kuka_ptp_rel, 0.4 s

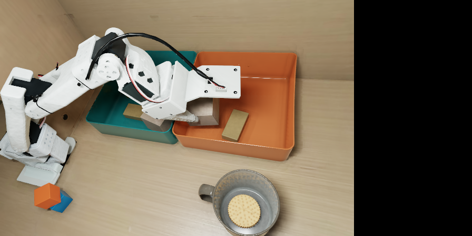R joints -18 37 -53 81 79, 299 102 101, 42 10 -90, 9 -99 -7, 49. Camera 403 -91 402, -34 47 -82, 93 26 -24

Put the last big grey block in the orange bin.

PTP_REL {A1 -2.96, A2 7.09, A3 7.00, A4 -8.86, A5 -0.93}
GRIP(6.0)
